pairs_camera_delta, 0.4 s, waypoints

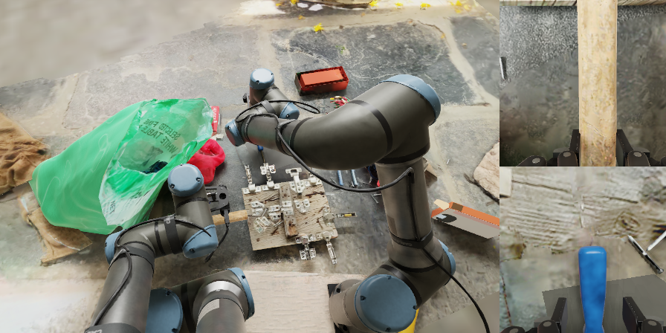R 34 -117 1169, 0 47 88, 98 -19 10, 53. L -148 172 918, 0 48 88, 19 86 -47, 33. Camera 1012, 0 -47 -88

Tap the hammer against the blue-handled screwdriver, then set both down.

R: position x=+0 y=+10 z=+17 rotation rx=-0.3 ry=-0.3 rz=-0.6 grip=-40 | L: position x=+0 y=+0 z=+0 grip=-33
